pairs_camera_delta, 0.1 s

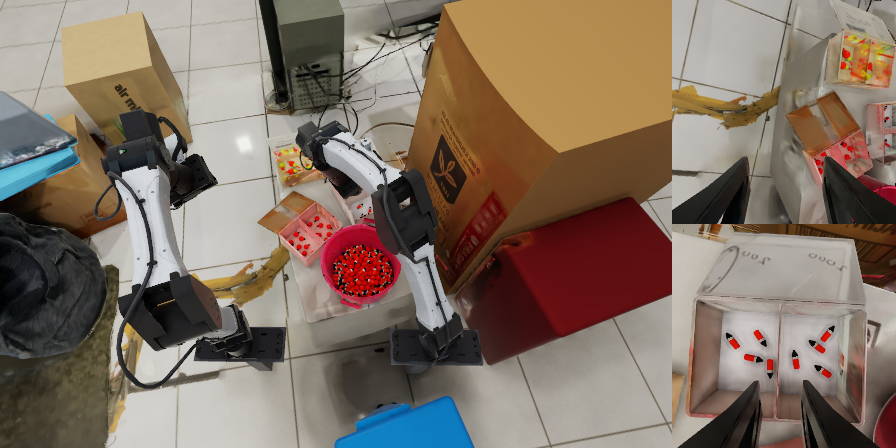R 48 -98 986, 38 23 90, 52 74 -41, 30. L -290 -83 812, 13 4 99, 88 -47 -9, 51. Camera 914, -2 -47 -88

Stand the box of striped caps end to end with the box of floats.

R: position x=+6 y=+4 z=+23 rotation rx=+0.2 ry=+0.7 rz=+2.4 grip=-1 | L: position x=+0 y=+0 z=+0 rotation rx=+0.0 ry=+0.0 rz=-0.1 grip=-1
